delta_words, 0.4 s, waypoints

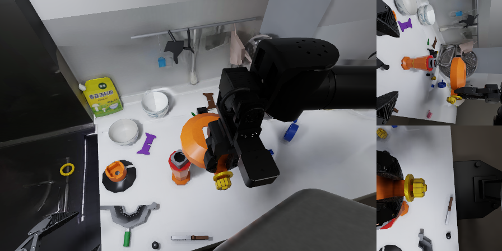R 82 500 209, -1 100 -9, -98 -3 -20, 30. L -228 542 81, 69 27 68, 70 1 -71, 92. Camera 766, 0 83 56, 100 0 0

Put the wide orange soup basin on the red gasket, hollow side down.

R left 33 down 3 away 9 tipaway 1 ccw 17 close 30 L right 0 tipaway 0
